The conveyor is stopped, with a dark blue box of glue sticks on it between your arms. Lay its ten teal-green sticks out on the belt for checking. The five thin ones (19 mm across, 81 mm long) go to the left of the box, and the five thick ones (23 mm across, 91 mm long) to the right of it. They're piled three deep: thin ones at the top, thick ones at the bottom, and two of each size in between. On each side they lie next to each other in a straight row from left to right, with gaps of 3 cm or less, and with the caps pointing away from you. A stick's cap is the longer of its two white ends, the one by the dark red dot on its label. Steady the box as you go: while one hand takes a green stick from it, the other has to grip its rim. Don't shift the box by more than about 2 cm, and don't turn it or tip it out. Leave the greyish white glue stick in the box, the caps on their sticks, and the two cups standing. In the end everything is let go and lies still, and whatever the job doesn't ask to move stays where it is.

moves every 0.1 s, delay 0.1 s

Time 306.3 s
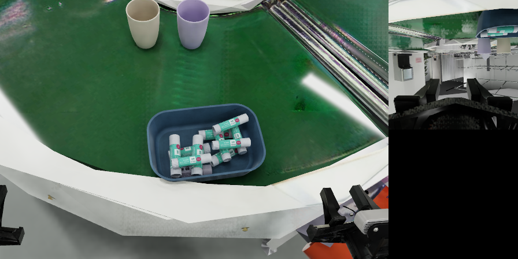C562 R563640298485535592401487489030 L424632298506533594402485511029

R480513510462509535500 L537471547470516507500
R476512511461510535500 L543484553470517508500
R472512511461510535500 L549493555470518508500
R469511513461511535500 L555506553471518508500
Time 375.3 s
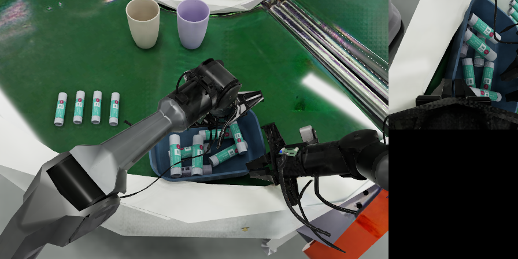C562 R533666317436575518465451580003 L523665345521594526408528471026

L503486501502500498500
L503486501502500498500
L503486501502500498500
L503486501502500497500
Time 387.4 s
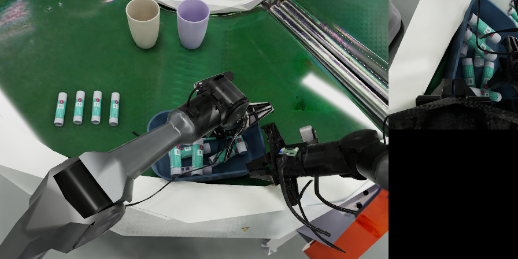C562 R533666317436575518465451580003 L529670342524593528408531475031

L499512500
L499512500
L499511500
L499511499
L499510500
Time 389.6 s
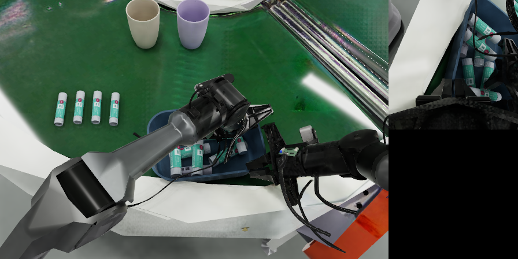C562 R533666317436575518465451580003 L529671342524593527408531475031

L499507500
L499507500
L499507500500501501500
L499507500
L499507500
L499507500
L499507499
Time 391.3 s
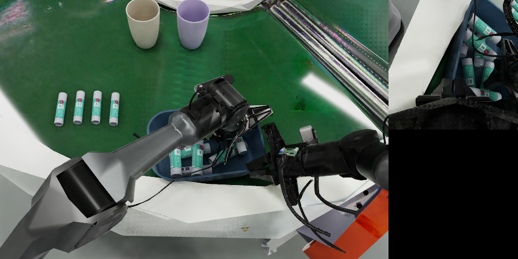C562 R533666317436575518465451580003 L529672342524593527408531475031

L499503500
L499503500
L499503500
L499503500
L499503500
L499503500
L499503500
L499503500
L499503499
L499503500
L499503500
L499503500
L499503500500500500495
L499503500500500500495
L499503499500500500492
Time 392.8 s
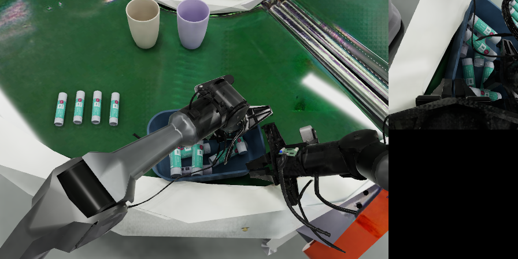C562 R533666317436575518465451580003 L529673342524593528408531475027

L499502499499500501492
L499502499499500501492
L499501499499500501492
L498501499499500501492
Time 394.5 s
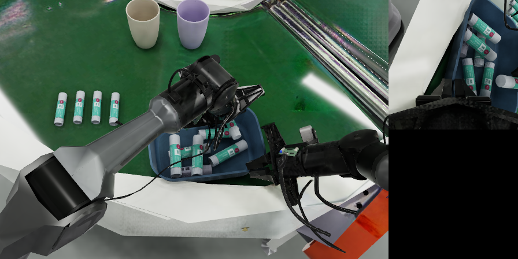C562 R533666317436575518465451580003 L515656344520593529415532459018

L410503499488460505500
L411504491490461505500
L412504485490461506500
L414506478491462506500
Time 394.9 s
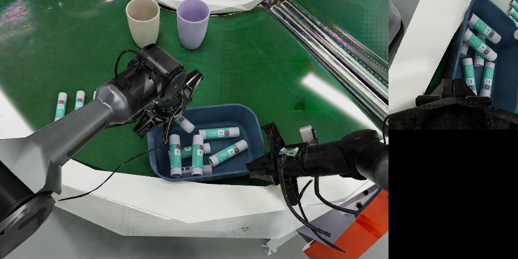C562 R533666317436575518465451580003 L487656341504597524439521424018

L415509473491462507500
L424524471490466509500
L433538472489469510500
L454551478489478511500
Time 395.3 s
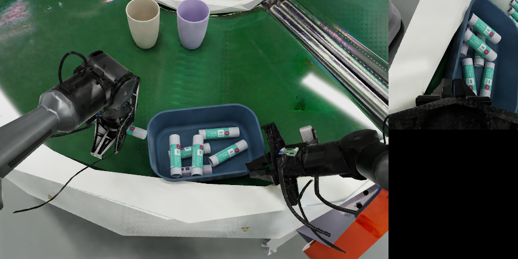C562 R533666317436575518465451580003 L463660332490598515471512405018

L472557486489486510500
L484553492491492508500
L488551492491495507500
L489541492492497506500
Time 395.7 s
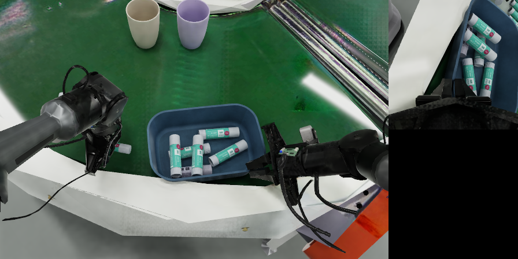C562 R533666317436575518465451580003 L458671331485598510481507402018

L489533491493497506500
L489527491494498506500
L489525491494498506500
L489521490494498505500
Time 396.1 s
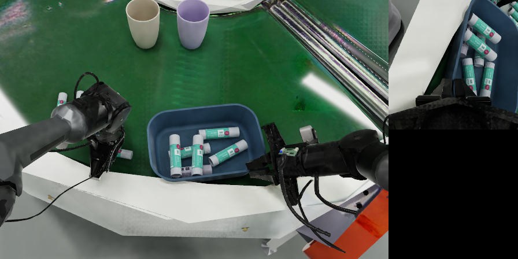C562 R533666317436575518465451580003 L458678331484598509482506402018

L489517490494498505500
L489516489494498505500
L488516489493498505500
L488516489493498505500
L488516489493498506500
L489516488493498506500
L489516489493498505500
L489516489494498505500
L489516490494498505500
L488516489493498505500
L488516489493498505500
L488516489493498506500
L489516489493498505500
L489516489493498505500
L489516489494498505500
L489516489494498505500
L489516489493498505500
L488516489493498505500
L488516489493498506500
L489516489493498505500
L489516489493498505500
L489516489494498505500
L489516489494498505500
L489516489493498505500
L488509489493498506524
L488501489493498506524
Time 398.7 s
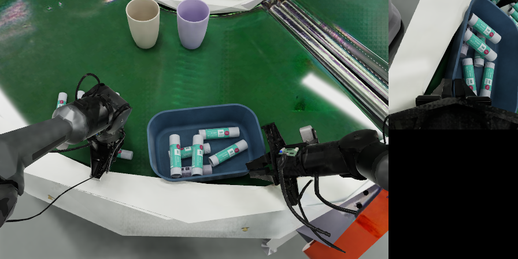C562 R533666317436575518465451580003 L458679332484598509482506402023

L488502489493498505513
L488504489493498505500
L489490490494498505500
L490475489494498505500
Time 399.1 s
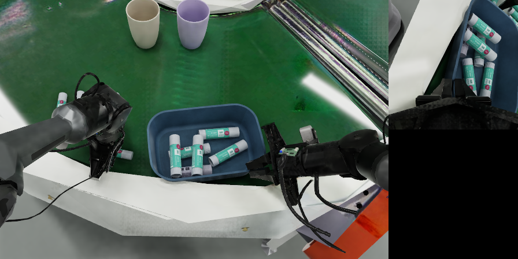C562 R533666317436575518465451580003 L458678331484598509482506402041

L490470489492509505500
L491472488489519505500
L492487488486532505500
L493499489484540504500
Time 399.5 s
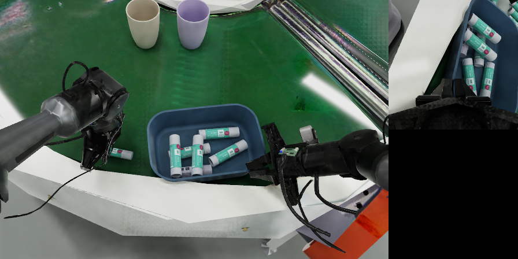C562 R533666317436575518465451580003 L459666331485598509462503407041

L493506490484545504500
L494508490485547503500
L495509490486548503500
L496509491487548502500
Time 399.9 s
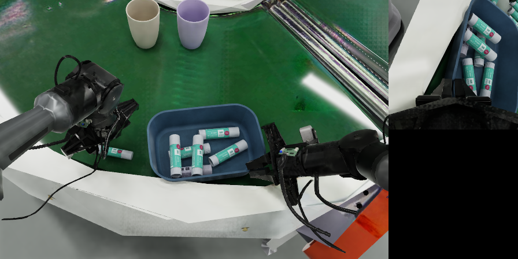C562 R533666317436575518465451580003 L459666331488599507420495441041

L496509492488548501500
L497509492488547501500
L497509493490548500500
L498508494490548500500
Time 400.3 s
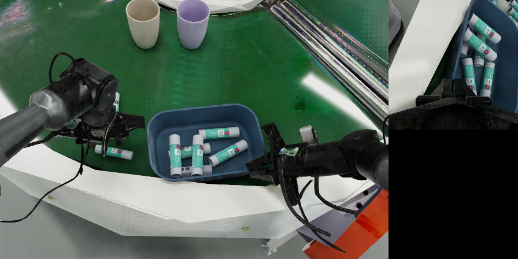C562 R533666317436575518465451580003 L459666330492600505401493487041

L499509495491548499500
L499508494492548499500
L500509495493548498500
L500509495493548498500
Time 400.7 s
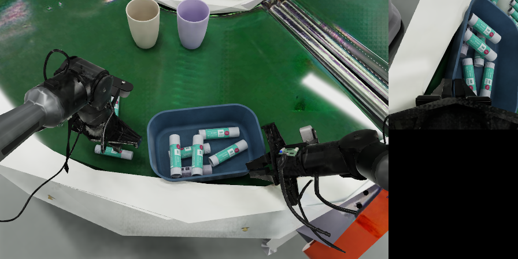C562 R533666317436575518465451580003 L459666330496600504410495543041

L501509496494547497500
L501509496495547497500
L502508497496547496500
L503508497497548496500
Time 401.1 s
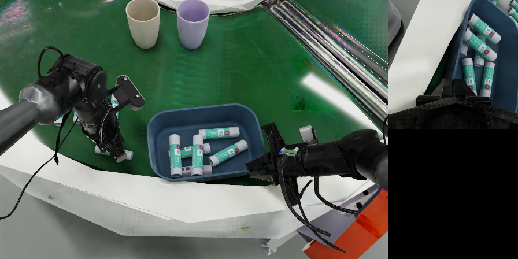C562 R533666317436575518465451580003 L459666330502600503447499585041

L503508497497546496500
L503508497497543496500
L503508497497535496500
L502509497497529497500
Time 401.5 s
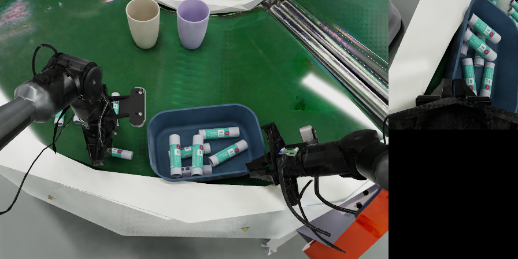C562 R533666317436575518465451580003 L460666331507600502498498600041

L502509496496516498500
L502510495495507498500
L501510495494500499500
L501510494494498499500
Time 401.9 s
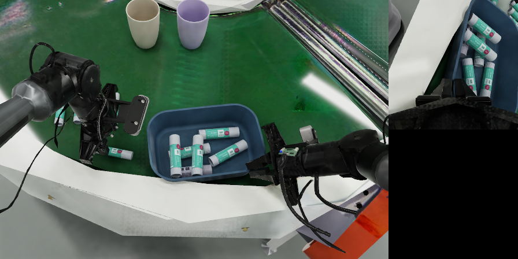C562 R533666317436575518465451580003 L460666332509600503519496598041

L501510494494498499500
L501510494494498499500
L501510494494498499500
L501510494493497499500
L501510493493497499500
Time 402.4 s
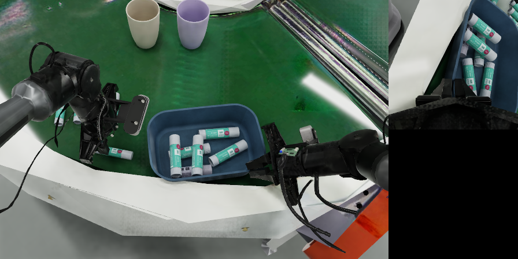C562 R533666317436575518465451580003 L460666332509600503519496598041

L500509494494498500500
L500507495495498500500
L500507495495498500500
L500507495495498500500
L500507495495498500500
L500507495495499500500
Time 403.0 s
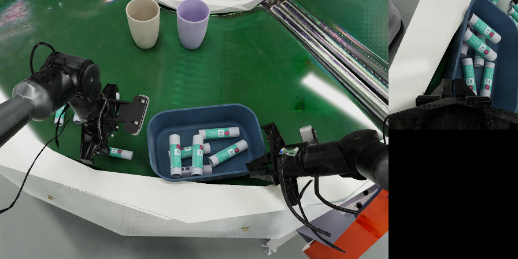C562 R533666317436575518465451580003 L460666332510599502518497598041

L500506495496499500500
L500504495496499500500
L500504495496499500500
L500504495496499500500
L500504495496499500500
L499504495496499500500
L499504495496499500500
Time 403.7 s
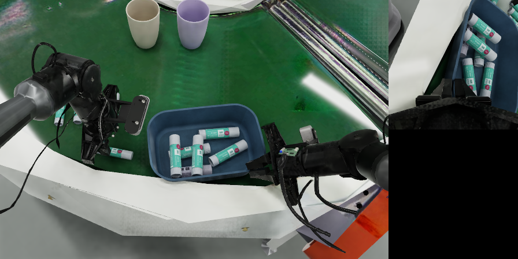C562 R533666317436575518465451580003 L460667332510599501518497598041

L499503495497499500500
L499503495
L500503496
L499503496497499501500
L498503495497499501500
L499503495497499501500
L499503495497499501500
L499503495
L498503495497499501500
L498503496
L499502496
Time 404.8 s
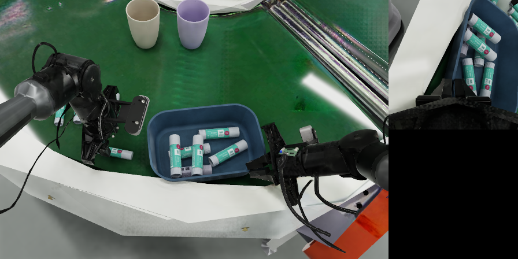C562 R533666317436575518465451580003 L460667332510599500517498598041

L499502496
L499502497
L499502497
L499502497
L499502497
L499502497
L499502497
L500501498
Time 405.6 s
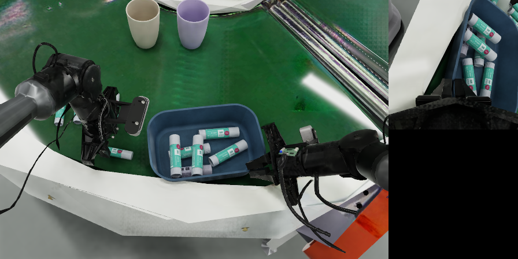C562 R533666317436575518465451580003 L460668331510600499517500599041

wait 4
L500509499500501499500
L500516499
L500517500
L501517501
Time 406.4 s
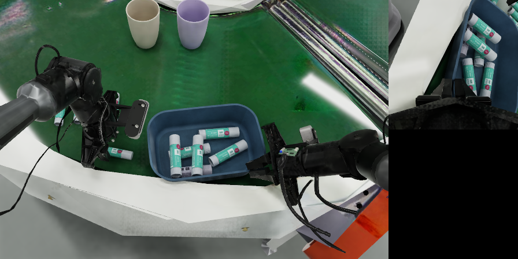C562 R533666317436575518465451580003 L460671330509599496517502599041

L501515501501502499500
L501514501
L501513501
L501509501
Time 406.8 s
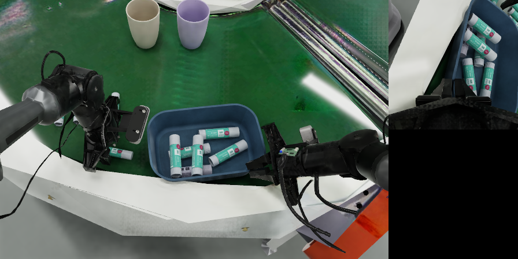C562 R533666317436575518465451580003 L460675330510599496518502598041

L500509501
L500509501
L500511501
L500509501
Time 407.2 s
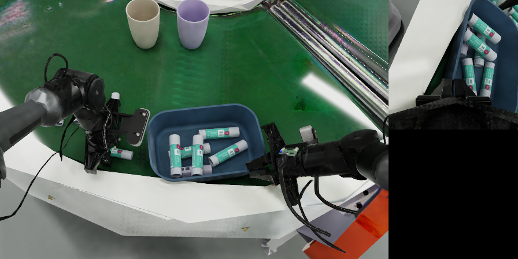C562 R533666317436575518465451580003 L460677330510599496518502598041

L500506500
L500503500
L500502501
hold
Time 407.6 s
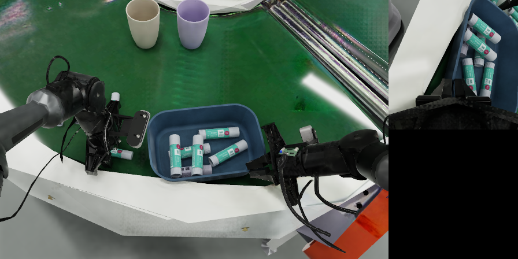C562 R533666317436575518465451580003 L460679330510599496518502598041

hold
hold
hold
hold
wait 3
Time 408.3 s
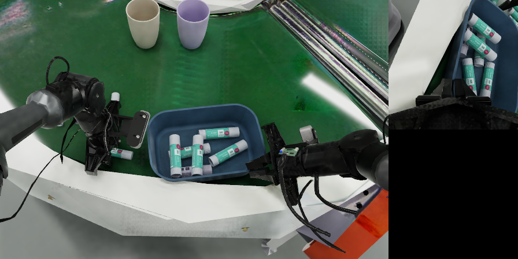C562 R533666317436575518465451580003 L460679330510599497519501598041

hold
L500500500500500500495
L500500500500500500495
L500500500500500500492
L500500500500500500492
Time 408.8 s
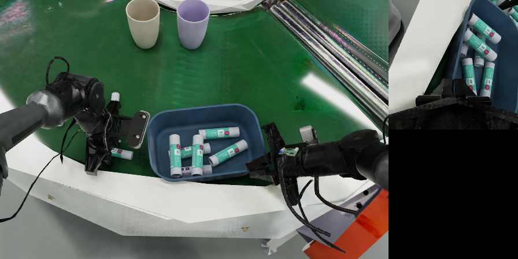C562 R533666317436575518465451580003 L460679330510599497519501598034

L500500500500500500492
L501500500500500500492
L500500500500500500492
L500500500500500500492
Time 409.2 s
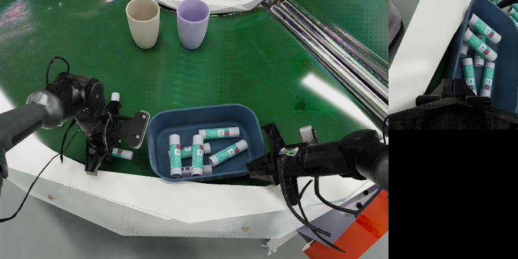C562 R533666317436575518465451580003 L460679330510599497519501598023

L500500499500500500492
L500500499500500500492
L500500500500500500495
L500500499500500500495
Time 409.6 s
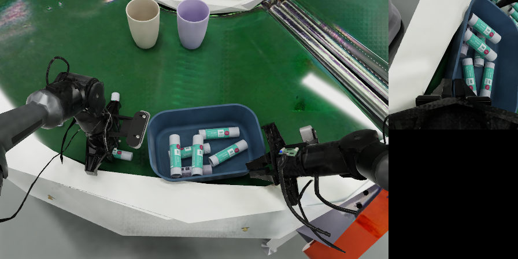C562 R533666317436575518465451580003 L460679330510599497519501598018

L500500499500500500506
hold
hold
hold
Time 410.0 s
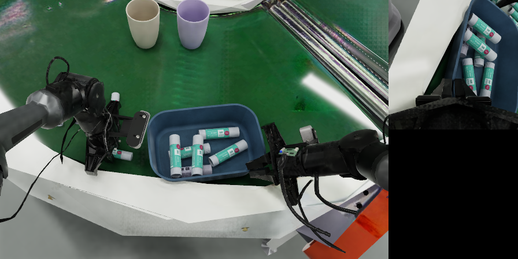C562 R533666317436575518465451580003 L460679330510599497519501598018

L501484501500498501500
L501468501500496501500
L504465512501480501500
L505466522502465501500
L506477529502453501500
L507487530502449501500
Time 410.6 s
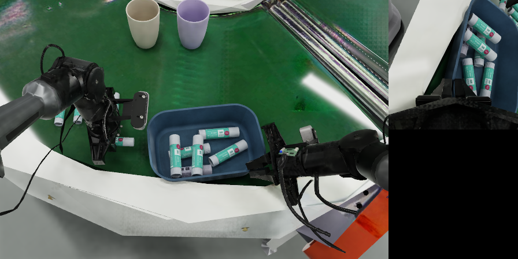C562 R533666317436575518465451580003 L461671335510599501494500600018

L508494530501447500500
L508496530501447499500
L510494530502448498500
L510493530503448497500
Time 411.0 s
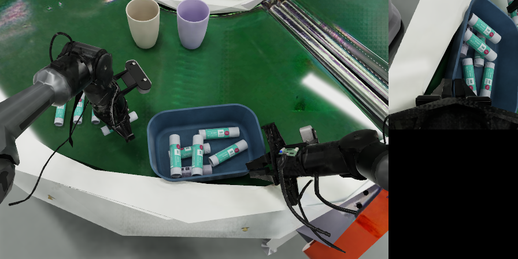C562 R533666317436575518465451580003 L464670344508599507438500578018

L510493529504449496500
L509493529504451496500
L508493526504456496500
L508494524504461497500
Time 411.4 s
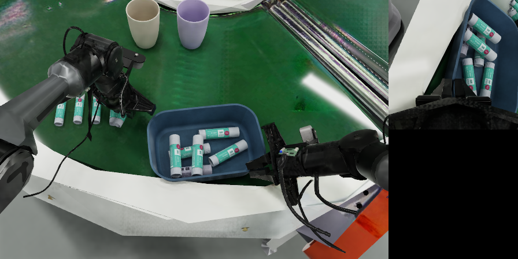C562 R533666317436575518465451580003 L467672354505599512403502525018

L506499518502471499500
L504504514500479501500
L502505510500489502500
L501504507500496503500
